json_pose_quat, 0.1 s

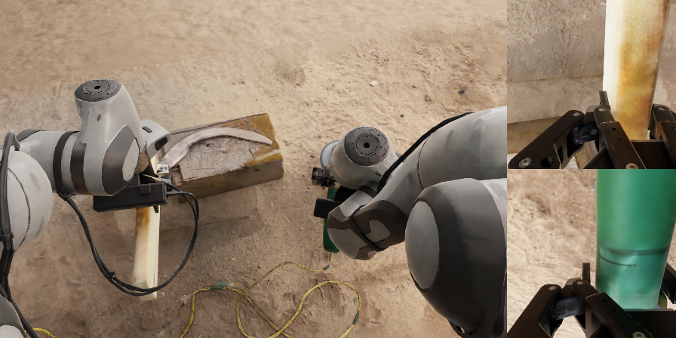R 501 -335 86, 29 -13 -95, 43 90 0, 66. L 522 99 131, -9 0 -100, 10 100 -1, 31. Camera 59 -30 963, 52 -12 -85, -22 -98 0
{"right": {"position": [0.501, -0.335, 0.086], "rotation": [0.159, 0.217, 0.963, -0.034], "gripper": 0.066}, "left": {"position": [0.522, 0.099, 0.131], "rotation": [0.045, -0.049, -0.998, 0.004], "gripper": 0.031}}

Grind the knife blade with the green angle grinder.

{"right": {"position": [0.503, -0.331, 0.126], "rotation": [0.163, 0.215, 0.963, -0.031], "gripper": 0.025}, "left": {"position": [0.523, 0.099, 0.130], "rotation": [0.042, -0.046, -0.998, 0.003], "gripper": 0.000}}
